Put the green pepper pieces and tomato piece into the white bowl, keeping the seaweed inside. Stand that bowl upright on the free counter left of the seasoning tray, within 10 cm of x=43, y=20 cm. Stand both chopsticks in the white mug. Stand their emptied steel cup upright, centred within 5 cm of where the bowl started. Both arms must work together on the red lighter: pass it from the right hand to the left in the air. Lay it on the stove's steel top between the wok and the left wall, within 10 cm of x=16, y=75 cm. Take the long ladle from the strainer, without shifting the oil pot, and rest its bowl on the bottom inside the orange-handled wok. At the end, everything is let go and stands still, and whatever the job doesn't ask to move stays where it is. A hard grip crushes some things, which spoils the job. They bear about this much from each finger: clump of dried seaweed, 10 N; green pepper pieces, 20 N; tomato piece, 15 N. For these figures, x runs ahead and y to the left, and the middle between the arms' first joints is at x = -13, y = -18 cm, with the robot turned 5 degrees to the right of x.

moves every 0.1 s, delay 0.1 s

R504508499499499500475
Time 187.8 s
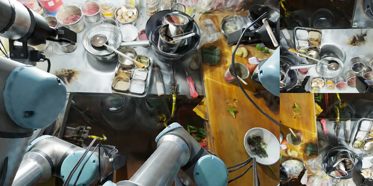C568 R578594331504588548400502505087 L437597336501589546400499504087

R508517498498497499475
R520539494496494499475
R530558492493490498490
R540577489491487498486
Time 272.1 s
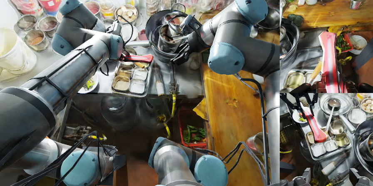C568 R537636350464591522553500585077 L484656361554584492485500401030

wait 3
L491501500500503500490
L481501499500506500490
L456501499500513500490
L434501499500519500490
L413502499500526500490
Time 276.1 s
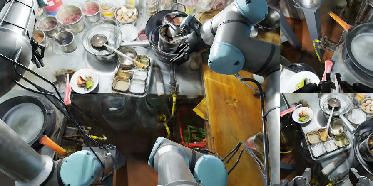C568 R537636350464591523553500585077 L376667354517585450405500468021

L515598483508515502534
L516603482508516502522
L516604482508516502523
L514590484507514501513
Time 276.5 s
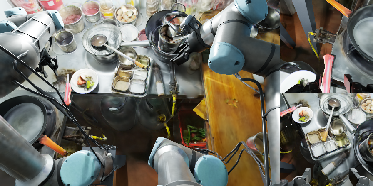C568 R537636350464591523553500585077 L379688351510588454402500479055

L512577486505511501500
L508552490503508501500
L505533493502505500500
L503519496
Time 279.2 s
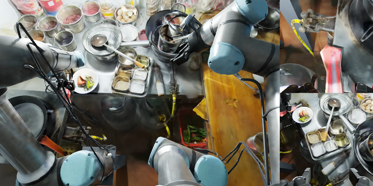C568 R537636350464591523553500585077 L384726340503590458400500494063

hold
L500500500500500500460
L500500500500500500460
L500500500500500500460
hold
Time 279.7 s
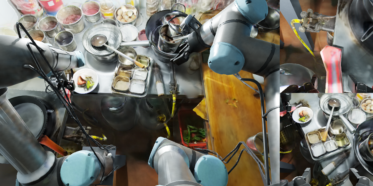C568 R537636350464591523553500585077 L384726340503591458400500494056

L500500500500500500460
L500500500500500500460
L500500500500500500460
L500500500500500500460
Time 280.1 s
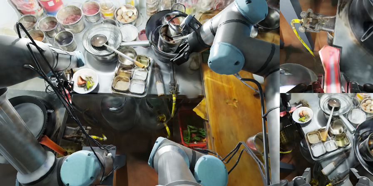C568 R537636350464591523553500585077 L384726340503591458400500494042

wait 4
L499489500
L498478501
L495453502
L493430504
L488411505
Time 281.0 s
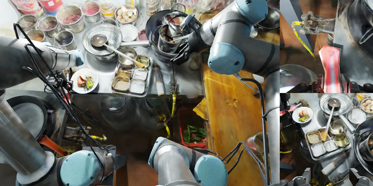C568 R537636350464591523553500585077 L383720340503590457400500494042

L483399504
L466402499
L449407494501501500490
L428429487501502500490
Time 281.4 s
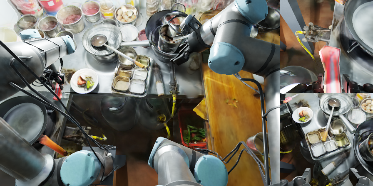C568 R537636350464591523553500585077 L379701340503590457400500494042

L412448482501503500490
L401467477500504500490
L395480474500504501490
L392489471500504500490
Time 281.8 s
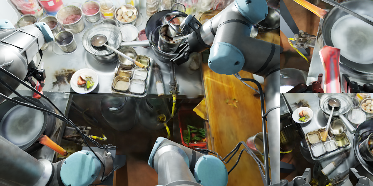C568 R537636350464591523553500585077 L357686336502591458400500496042

L391494468500504500490
L391496465500504500490
L391497462500504500490
L393498457500503500490
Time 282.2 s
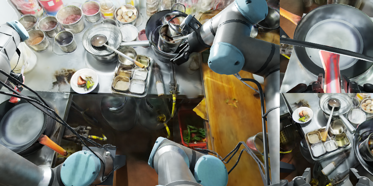C568 R537636350464591523553500585077 L334685330501591457400500499042

L394499454500503500490
L396499450500503500490
L398499446500503500490
L399500443500503500490
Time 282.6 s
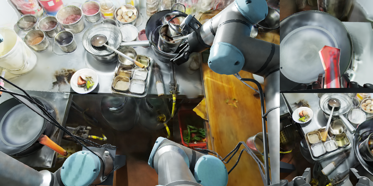C568 R537636350464591523553500585077 L309685319500591457400500502042

L400500441500503500490
L406509443500503500490
L411517445500503500490
L431536457
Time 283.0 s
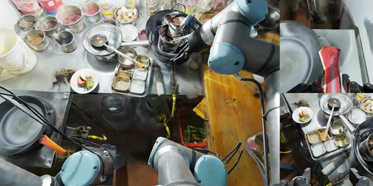C568 R537636350464591523553500585077 L285685306499591458400500504042

L449552468
L468557480
L482557489
L490542495
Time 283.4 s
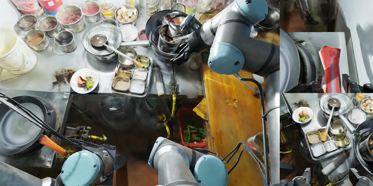C568 R537636350464591523553500585077 L271696297498590457400501506042

L495528498
L498516498
L500508499
L500504499
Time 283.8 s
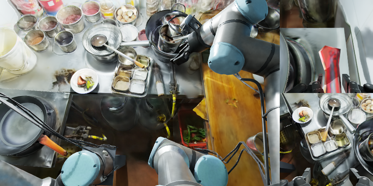C568 R537636350464591523553500585077 L270704296498591458400500506042

L500502500
hold
hold
hold
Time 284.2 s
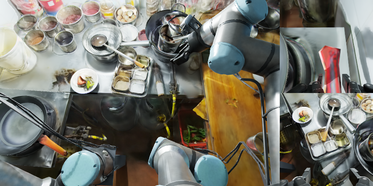C568 R537636350464591523553500585077 L270705296498591458400500506042

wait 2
L500512500
L500524500
L500544500
L501560500
L501558500
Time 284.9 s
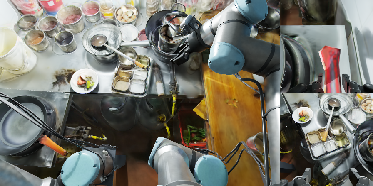C568 R537636350464591523553500585077 L269710296498591458400500506042

L501551500
L501538500
L501528500
L500518500
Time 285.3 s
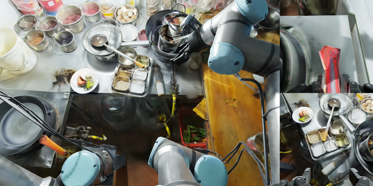C568 R537636350464591523553500585077 L269722296498591458400500506042

L500511500
L500507500500500500515
L500503500500500500515
L500502500500500501515
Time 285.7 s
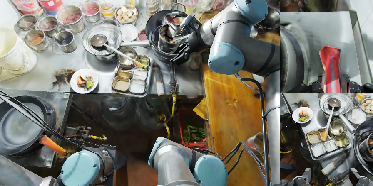C568 R537636350464591523553500585077 L270725296498591458400500506042

L500501500500500500515
L500501500500500500514
hold
hold
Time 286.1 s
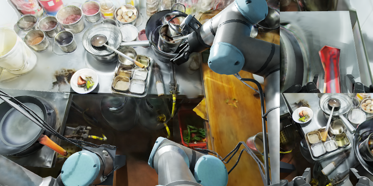C568 R537636350464591523553500585077 L269726296498591458400500506056

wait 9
L500488500
L500476500
L500450500
L500425500
L503406503
L506394505
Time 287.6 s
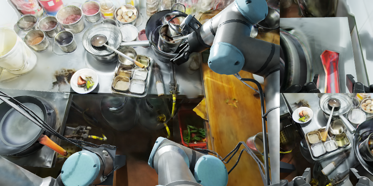C568 R537636350464591523553500585077 L270714296498590457400501506056

L521396517502497501500
L536401529503495501500
L555422544505493501500
L570441556506491501500
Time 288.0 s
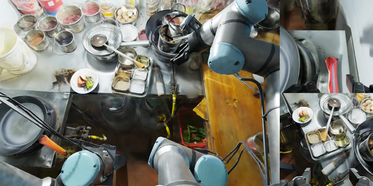C568 R537636350464591523553500585077 L274693300498591458400500504056

L582461564506489501500
L588473569507488501500
L591480571507488501500
L593484572507488501500
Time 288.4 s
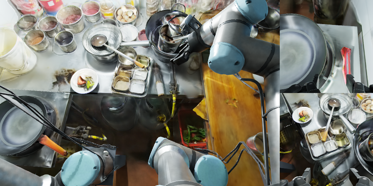C568 R537636350464591523553500585077 L291681314501593463400499496056

L593486573507488501500
L593487573507488501500
L594489573507487501500
L594491573507487501500
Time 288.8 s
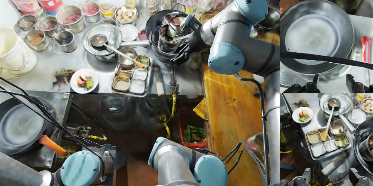C568 R537636350464591523553500585077 L313678332503595469401499486056

L594494573507487502500
L594497573507487502500
L595500573507487502500
L595503572507486502500
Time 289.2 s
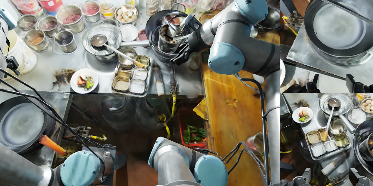C568 R537636350464591523553500585077 L336677350505597475403499475056

L595506572507486502493
L595509571507486502493
L595512571506486503493
L595514570506485503490
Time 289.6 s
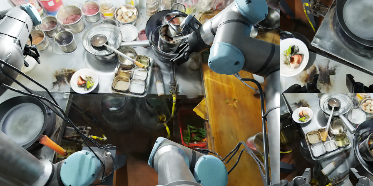C568 R537636350464591523553500585077 L358678368506598481407499464054

L594518570506485503500
L594521569506485503500
L594526568506485503500
L594527567506485503500
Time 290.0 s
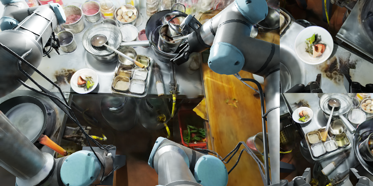C568 R537636350464591523553500585077 L383682387505599488413498451046

L594529567505485503500
L594529567505484503500
L594529568505484503500
L594529569506484503500
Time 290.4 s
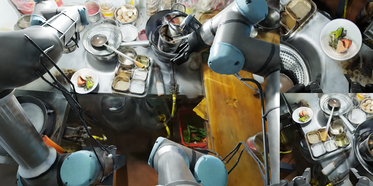C568 R537636350464591523553500585077 L403688401504600492419498442046

L591528567506485503500
L589528565505486504500
L574523554504488503500
L561519544503490503500
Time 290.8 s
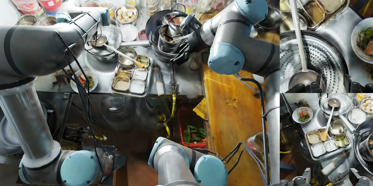C568 R537636350464591523553500585077 L425695417502600497427499432046

L541513529502493502500
L525508518502496501500
L513505509
L506503505
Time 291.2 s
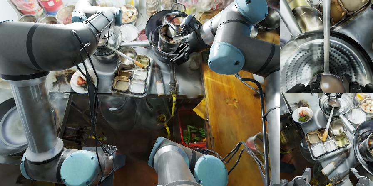C568 R537636350464591523553500585077 L436698426500600499431499427046

L502502502
hold
hold
hold
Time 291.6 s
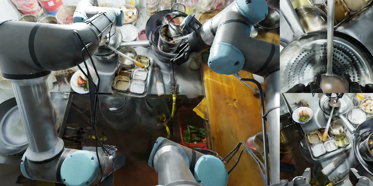C568 R537636350464591523553500585077 L437699427500600500432500427046

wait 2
L498512503
L496524507
L496537507
L496545507
L497542505
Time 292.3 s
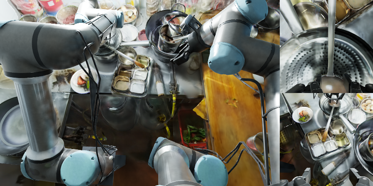C568 R537636350464591523553500585077 L437704428500600500432500427046

L498536503
L499524502
L499515501
L499508500
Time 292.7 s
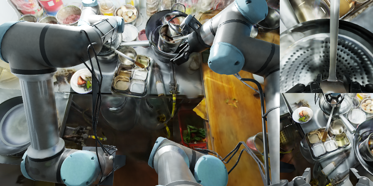C568 R537636350464591523553500585077 L437713429500600500432500427046

L499504500
L499502499
hold
hold
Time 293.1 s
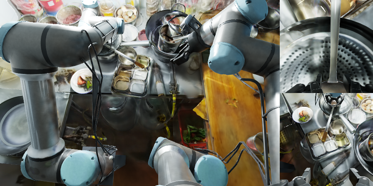C568 R537636350464591523553500585077 L436714429500600500432500427046

hold
L502500497
L504500495
L506500493
L508500491
L508500492
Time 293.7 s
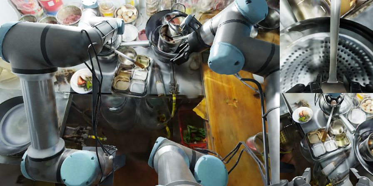C568 R537636350464591523553500585077 L437714428500600500432500427047

L506498496
L504496499500500500460
L503496500500500500460
L502496501500500500460
